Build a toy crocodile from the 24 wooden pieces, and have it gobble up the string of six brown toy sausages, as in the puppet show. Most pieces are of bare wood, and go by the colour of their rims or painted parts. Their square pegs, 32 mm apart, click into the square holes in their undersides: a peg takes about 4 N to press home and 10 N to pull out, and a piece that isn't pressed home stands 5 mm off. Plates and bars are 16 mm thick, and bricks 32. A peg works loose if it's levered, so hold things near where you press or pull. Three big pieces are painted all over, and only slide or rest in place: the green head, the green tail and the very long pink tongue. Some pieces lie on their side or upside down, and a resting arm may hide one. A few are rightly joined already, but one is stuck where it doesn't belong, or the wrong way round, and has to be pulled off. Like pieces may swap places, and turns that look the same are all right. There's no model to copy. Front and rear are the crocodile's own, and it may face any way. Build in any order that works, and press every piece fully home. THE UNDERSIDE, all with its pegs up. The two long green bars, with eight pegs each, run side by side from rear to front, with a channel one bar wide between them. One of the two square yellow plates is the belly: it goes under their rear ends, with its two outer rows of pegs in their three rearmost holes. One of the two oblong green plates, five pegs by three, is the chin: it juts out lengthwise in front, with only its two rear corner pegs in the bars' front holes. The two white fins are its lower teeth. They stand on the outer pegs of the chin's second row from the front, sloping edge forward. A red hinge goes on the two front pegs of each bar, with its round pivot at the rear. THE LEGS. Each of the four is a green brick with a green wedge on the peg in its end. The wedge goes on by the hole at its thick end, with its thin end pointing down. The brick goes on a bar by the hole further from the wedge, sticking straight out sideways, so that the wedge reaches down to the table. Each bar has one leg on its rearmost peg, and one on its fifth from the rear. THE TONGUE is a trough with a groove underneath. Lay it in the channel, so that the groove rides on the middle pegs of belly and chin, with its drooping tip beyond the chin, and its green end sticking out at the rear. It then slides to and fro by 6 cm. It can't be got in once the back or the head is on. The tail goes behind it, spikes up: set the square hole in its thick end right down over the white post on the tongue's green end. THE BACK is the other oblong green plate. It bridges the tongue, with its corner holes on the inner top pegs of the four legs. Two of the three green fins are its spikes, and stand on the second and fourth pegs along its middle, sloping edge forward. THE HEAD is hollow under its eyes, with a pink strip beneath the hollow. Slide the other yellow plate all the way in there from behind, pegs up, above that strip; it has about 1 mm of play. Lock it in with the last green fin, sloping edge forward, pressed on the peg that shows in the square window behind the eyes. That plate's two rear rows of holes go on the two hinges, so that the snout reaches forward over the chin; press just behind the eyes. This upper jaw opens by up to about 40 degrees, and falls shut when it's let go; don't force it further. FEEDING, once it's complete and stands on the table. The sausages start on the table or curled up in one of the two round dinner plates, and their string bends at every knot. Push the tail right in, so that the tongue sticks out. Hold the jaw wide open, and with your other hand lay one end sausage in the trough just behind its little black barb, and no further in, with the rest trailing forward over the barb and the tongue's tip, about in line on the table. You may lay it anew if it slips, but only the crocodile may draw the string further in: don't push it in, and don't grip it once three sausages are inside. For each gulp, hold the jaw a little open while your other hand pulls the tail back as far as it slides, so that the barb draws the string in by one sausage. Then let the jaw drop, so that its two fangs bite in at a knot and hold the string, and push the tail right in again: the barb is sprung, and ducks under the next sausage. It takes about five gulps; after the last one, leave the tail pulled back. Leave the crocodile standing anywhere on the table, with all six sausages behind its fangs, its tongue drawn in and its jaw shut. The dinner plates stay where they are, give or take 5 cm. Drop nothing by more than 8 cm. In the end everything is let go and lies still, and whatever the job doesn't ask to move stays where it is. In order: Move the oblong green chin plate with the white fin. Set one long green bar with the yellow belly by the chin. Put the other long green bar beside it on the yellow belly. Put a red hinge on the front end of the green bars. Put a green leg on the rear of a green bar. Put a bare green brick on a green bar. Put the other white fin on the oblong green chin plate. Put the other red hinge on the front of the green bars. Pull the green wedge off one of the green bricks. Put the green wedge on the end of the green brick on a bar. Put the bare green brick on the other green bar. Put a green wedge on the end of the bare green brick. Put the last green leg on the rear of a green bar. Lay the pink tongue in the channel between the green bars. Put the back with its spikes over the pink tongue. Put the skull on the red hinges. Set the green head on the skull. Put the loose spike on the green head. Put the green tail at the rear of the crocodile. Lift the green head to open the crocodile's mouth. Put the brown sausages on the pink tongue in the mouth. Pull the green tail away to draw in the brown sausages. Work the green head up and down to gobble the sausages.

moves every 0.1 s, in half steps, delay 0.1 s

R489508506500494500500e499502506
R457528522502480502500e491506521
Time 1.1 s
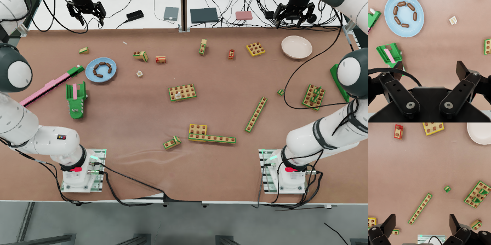C565 R613671445500599488600500501089e624605337 L392670454499600495600500495089e367606341

R407558545503460504500e480512543
R348598566505436503500e461522570
R286636573505414505500e440534591
R330610554503432504500e450530576
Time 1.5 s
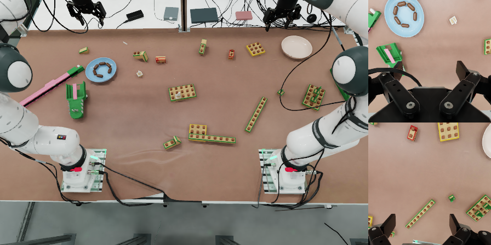C565 R595682452501600491596502528089e620607343 L392670454499600495600500495089e367606341

R302628544503422504500e433540580
R274644532505406505500e412550579
R328604526507426503500e432540558
R286632502507414503500e407554560
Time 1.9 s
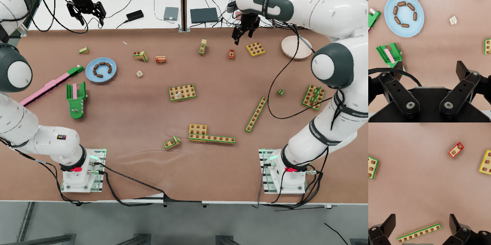C565 R563705456501600493576504565089e610613353 L392670454499600495600500495089e367606341

R256656476507400505500e388568552
R316616482507422503500e413554539
R293640453506416501500e395568531
R290650431507408503500e388576520
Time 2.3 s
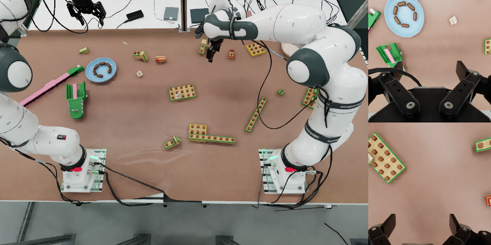C565 R530727449501600495542504591089e595621359 L392670454499600495600500495089e367606341

R283662410508400503500e380582509
R345618431506428501500e409564503
R367608430506436501500e417562496
R398582448508446501500e436550493
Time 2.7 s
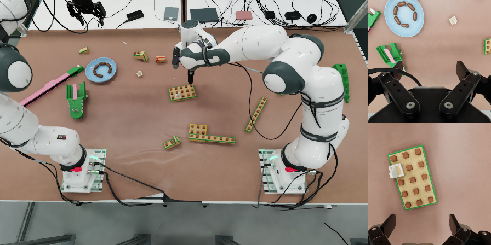C565 R501750432501600497500503600089e581631360 L392670454499600495600500495089e367606341

R425556466507456503500e454538492
R453530484506472501500e471524494
R478508503506484499500
R492494517504492499500
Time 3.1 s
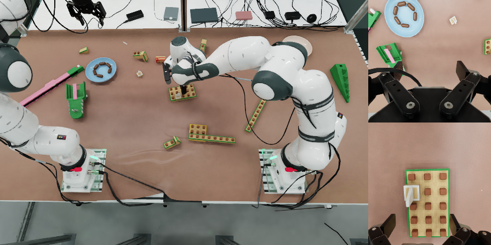C565 R492758425500600498483502599089e575635359 L392670454499600495600500495089e367606341

R497488521504496499500
R499490518
R498494512
R499496508
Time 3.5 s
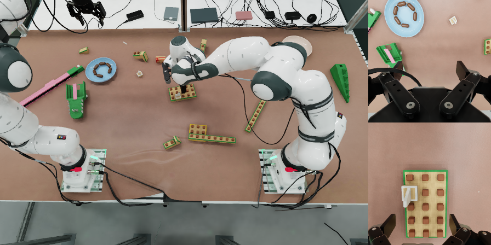C565 R492757427500600499482501598089e574636359 L392670454499600495600500495089e367606341

R499498504
hold
hold
hold
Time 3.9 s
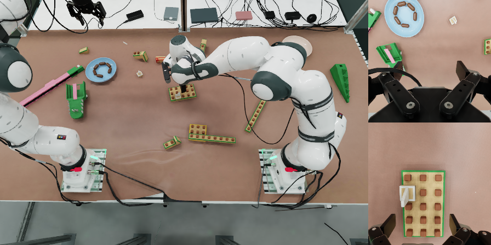C565 R492757428500600500481500598089e574636359 L392670454499600495600500495089e367606341

hold
hold
hold
hold
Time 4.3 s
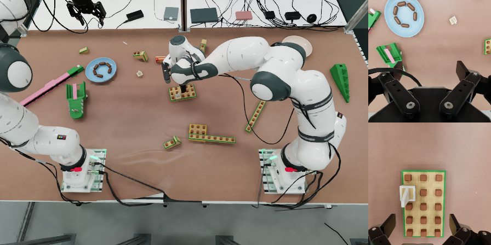C565 R492757428500600499481501598089e574637359 L392670454499600495600500495089e367606341

hold
R502522498
R503546495
R503566495
R500576498
R496570503
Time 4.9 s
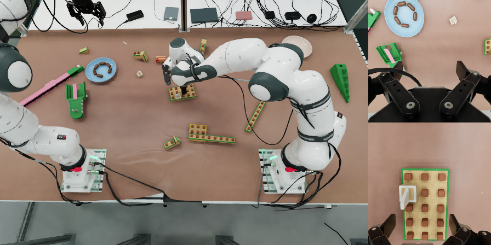C565 R493764427502600498481502598089e573639360 L392670454499600495600500495089e367606341

R494556503
R493532505
R491512505503500506500
R491500505503500506500
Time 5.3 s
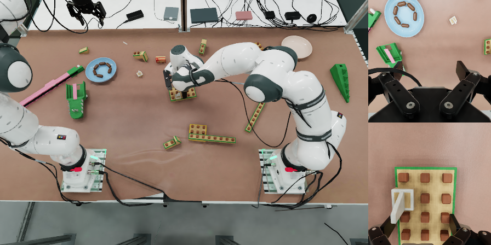C565 R493771427502600498481502598089e571642362 L392670454499600495600500495089e367606341

R491496505503500506500
R493498505
R494498503
R496500503503500504460
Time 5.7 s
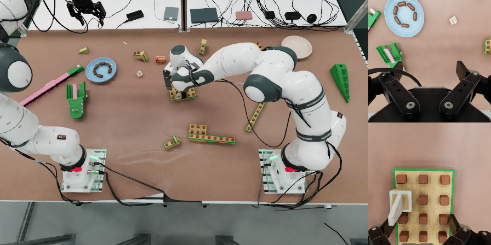C565 R492771428501600499481501598089e571643362 L392670454499600495600500495089e367606341

R500500500500500502460
R504502497500500500460
R503502495500500500460
R503502495500500500460
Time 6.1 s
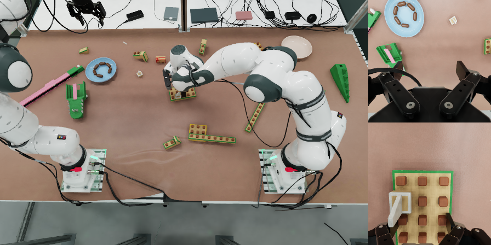C565 R492770428500600500481500598078e571642362 L392670454499600495600500495089e367606341

R503502495500500500460
R503502495
R503502495
R503502495
R503502495
R503492495
R503484495
R503454495
R503426495
R505392495
R509368491
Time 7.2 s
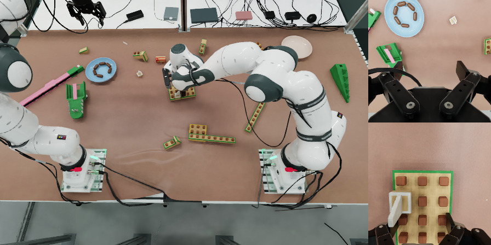C565 R491766429499600501481499598078e572640361 L392670454499600495600500495089e367606341

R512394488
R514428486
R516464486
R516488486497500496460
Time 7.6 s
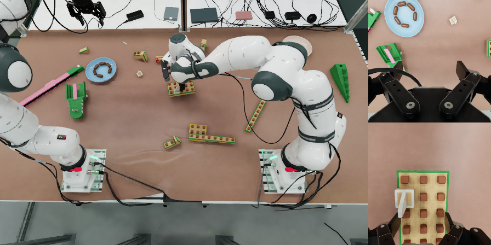C565 R490753429498600501481498598066e575635359 L392670454499600495600500495089e367606341

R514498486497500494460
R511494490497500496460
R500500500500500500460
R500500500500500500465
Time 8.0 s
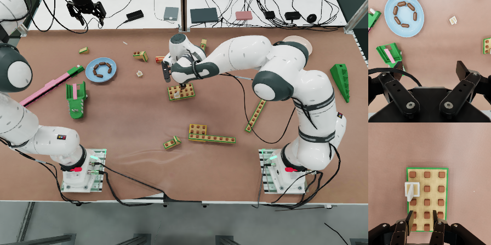C565 R492754428500600500481500598021e575634358 L392670454499600495600500495089e367606341

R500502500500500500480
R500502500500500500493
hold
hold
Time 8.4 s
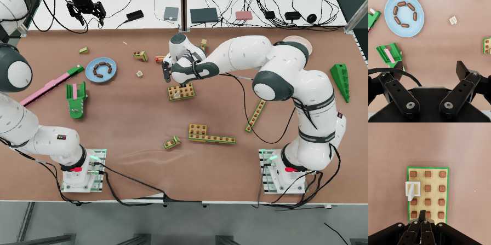C565 R492754427500600500481500598000e575634358 L392670454499600495600500495089e367606341

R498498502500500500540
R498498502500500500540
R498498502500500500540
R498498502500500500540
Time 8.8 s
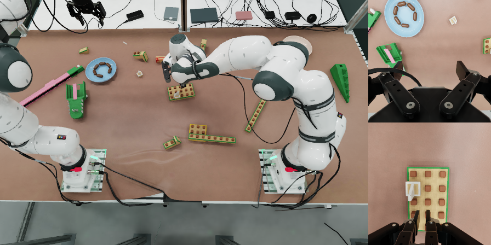C565 R492754427500600500481500598027e575634358 L392670454499600495600500495089e367606341

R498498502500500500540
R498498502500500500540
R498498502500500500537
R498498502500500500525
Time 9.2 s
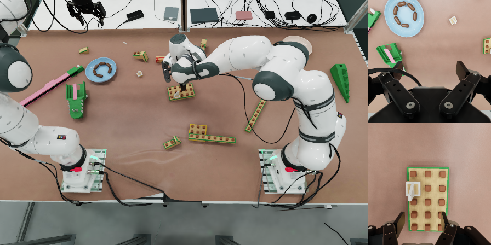C565 R492754427500600500481500598076e575634358 L392670454499600495600500495089e367606341

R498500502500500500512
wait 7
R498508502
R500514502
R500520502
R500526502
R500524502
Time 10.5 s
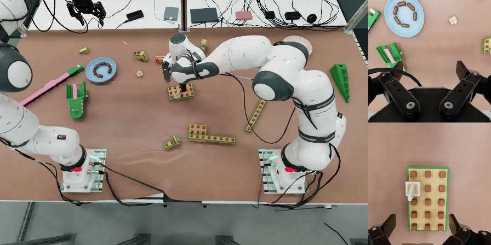C565 R492754427501600499481501598088e575635358 L392670454499600495600500495089e367606341

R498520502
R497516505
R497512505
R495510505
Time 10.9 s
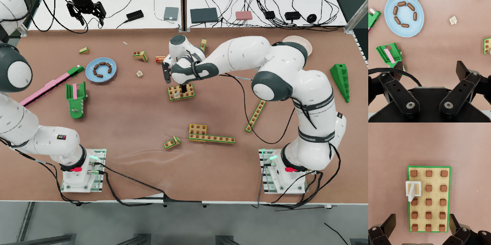C565 R493756427501600499481501598088e575635359 L392670454499600495600500495089e367606341

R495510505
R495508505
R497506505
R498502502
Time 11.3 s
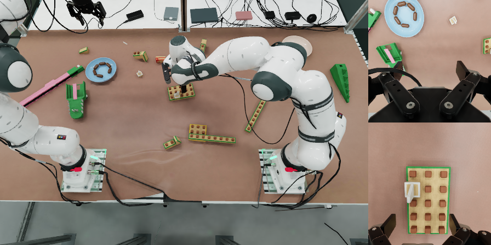C565 R492757427500600500481501598088e574636359 L392670454499600495600500495089e367606341

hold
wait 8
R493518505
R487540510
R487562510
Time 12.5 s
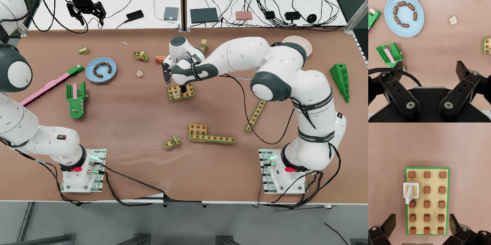C565 R492758428500600500481500598088e574637359 L392670454499600495600500495089e367606341

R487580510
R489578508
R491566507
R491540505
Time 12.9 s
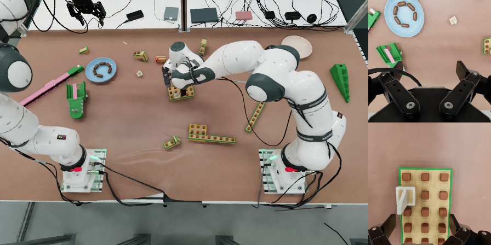C565 R491768428501600500481500598088e571641361 L392670454499600495600500495089e367606341

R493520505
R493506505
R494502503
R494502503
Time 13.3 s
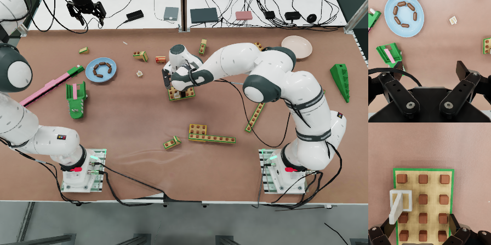C565 R491770429500600500481500598088e570644362 L392670454499600495600500495089e367606341

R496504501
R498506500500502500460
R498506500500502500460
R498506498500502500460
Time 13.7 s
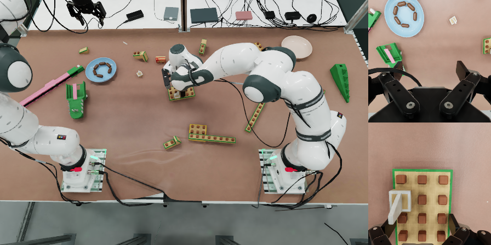C565 R491770429500600500481500598078e570644362 L392670454499600495600500495089e367606341

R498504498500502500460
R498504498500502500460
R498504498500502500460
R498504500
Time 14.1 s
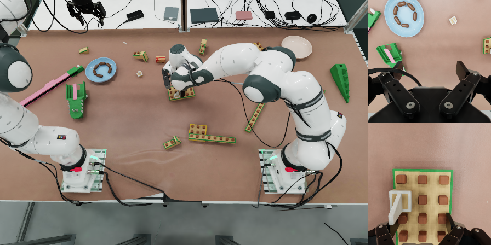C565 R491770429500600500481500598078e570643362 L392670454499600495600500495089e367606341

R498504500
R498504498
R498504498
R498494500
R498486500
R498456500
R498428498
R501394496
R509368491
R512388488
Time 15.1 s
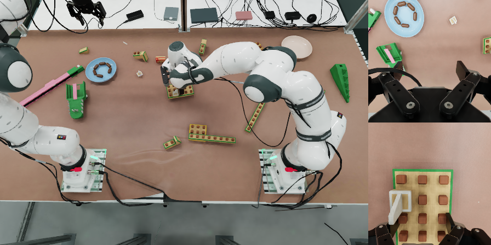C565 R488763431499600501481499598078e571642361 L392670454499600495600500495089e367606341

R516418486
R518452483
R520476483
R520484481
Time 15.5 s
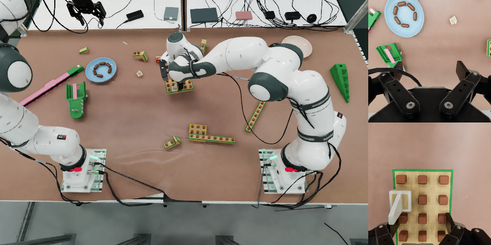C565 R488754431499600501481499598078e573638360 L392670454499600495600500495089e367606341

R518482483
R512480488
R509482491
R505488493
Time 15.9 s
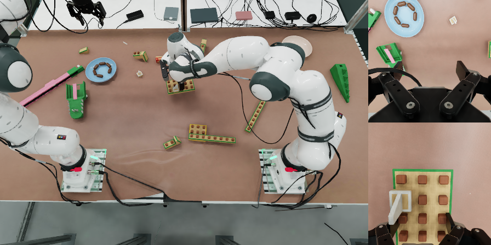C565 R490753429500600500482500598078e574636359 L392670454499600495600500495089e367606341

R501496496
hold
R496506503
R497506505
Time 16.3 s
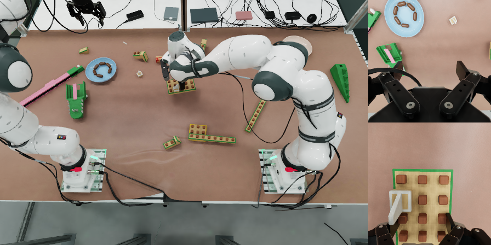C565 R491752428500600500482500598078e575635358 L392670454499600495600500495089e367606341

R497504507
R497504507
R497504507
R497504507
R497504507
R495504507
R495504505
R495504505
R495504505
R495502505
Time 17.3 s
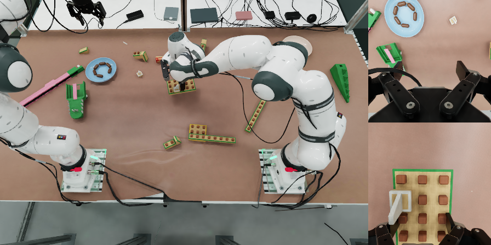C565 R491752428501600500482501598078e575635358 L392670454499600495600500495089e367606341

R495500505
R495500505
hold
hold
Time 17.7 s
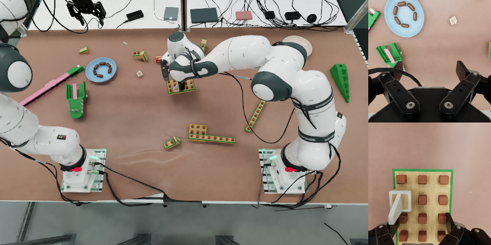C565 R490752429500600500482500598078e574635359 L392670454499600495600500495089e367606341

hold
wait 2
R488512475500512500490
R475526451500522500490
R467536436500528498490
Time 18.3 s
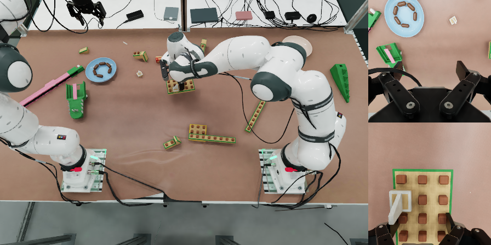C565 R489753427500600500486500599078e573636358 L392670454499600495600500495089e367606341

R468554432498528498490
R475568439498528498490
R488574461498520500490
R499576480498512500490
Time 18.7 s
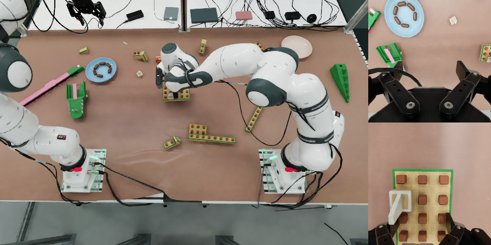C565 R483762418502600501499499600078e569640356 L392670454499600495600500495089e367606341

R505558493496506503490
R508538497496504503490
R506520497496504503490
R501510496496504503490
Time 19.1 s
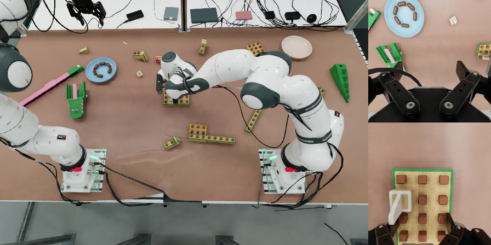C565 R484770418503600501500499600078e566643356 L392670454499600495600500495089e367606341

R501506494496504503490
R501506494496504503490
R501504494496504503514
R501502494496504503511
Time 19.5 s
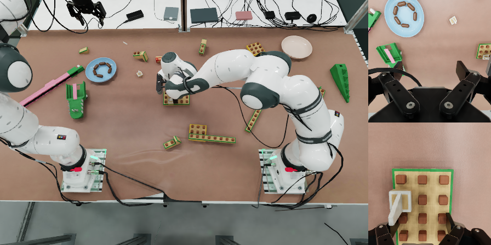C565 R484770418503600501500499600078e566643356 L392670454499600495600500495089e367606341

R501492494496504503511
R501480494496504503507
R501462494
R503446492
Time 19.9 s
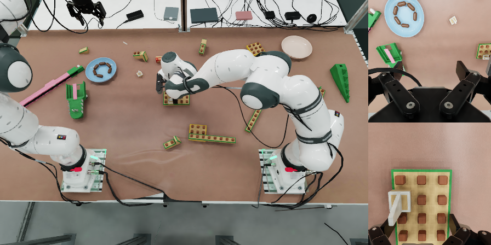C565 R483769419502600502501498600088e567643356 L392670454499600495600500495089e367606341

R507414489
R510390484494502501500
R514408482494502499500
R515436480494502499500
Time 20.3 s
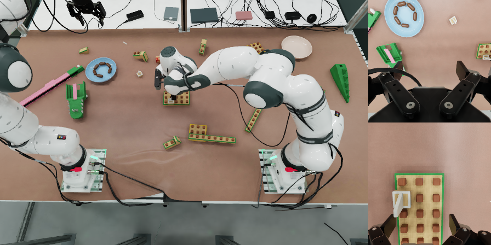C565 R482758420500600503501497600088e568640355 L392670454499600495600500495089e367606341

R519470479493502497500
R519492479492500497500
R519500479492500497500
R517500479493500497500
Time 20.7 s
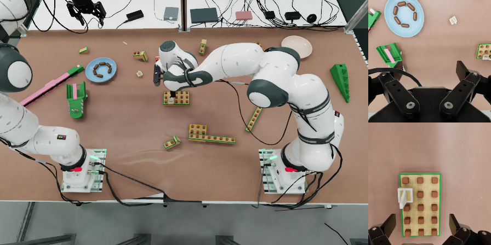C565 R482754419501600502501498600088e570637354 L392670454499600495600500495089e367606341

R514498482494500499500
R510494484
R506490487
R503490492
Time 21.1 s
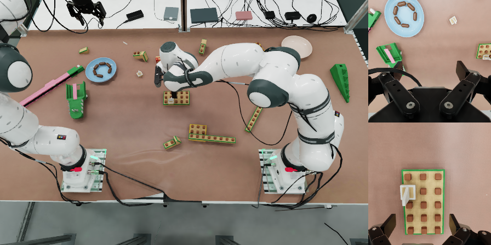C565 R484755418502600500502500600088e570636354 L392670454499600495600500495089e367606341

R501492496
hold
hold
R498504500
